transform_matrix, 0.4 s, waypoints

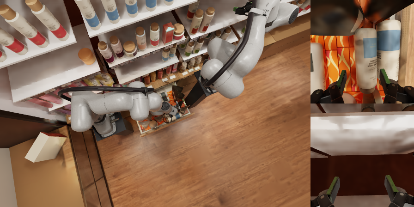R 246 -680 393, 85 0 -53, -1 100 -1, 91. L -118 -81 -263, 0 -20 -98, -100 -1 0, 71. Camera -318 148 1120, 23 -9 -97, -38 -92 -1
right matrix: -0.529 -0.008 0.848 0.246 -0.015 1.000 0.001 -0.680 -0.848 -0.012 -0.530 0.393; gripper: 0.091
left matrix: 0.006 -1.000 -0.003 -0.118 -0.979 -0.005 -0.203 -0.081 0.203 0.004 -0.979 -0.263; gripper: 0.071

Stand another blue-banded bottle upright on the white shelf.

left matrix: 0.003 -1.000 -0.003 -0.116 -0.980 -0.002 -0.199 -0.078 0.199 0.004 -0.980 -0.298
